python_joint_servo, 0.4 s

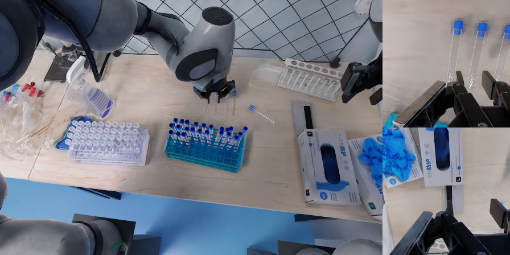R joints -31 -36 27 -146 16 113 -15, 373 -310 298, 0 0 -100, -1 100 0, 54. L joints 6 32 -36 -119 30 143 122, 503 8 49, 2 -1 -100, 13 -99 1, 32. Camera 73 -2 718, 42 10 -90, 12 -99 -6
right.servo_j([-0.534, -0.625, 0.463, -2.551, 0.285, 1.971, -0.267])
right.gripper.move(0.054)
left.servo_j([0.106, 0.550, -0.636, -2.085, 0.525, 2.488, 2.123])
left.gripper.move(0.032)

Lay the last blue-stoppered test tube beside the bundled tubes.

left.servo_j([-0.244, 0.661, -0.521, -1.806, 0.424, 2.353, 1.408])
left.gripper.move(0.055)
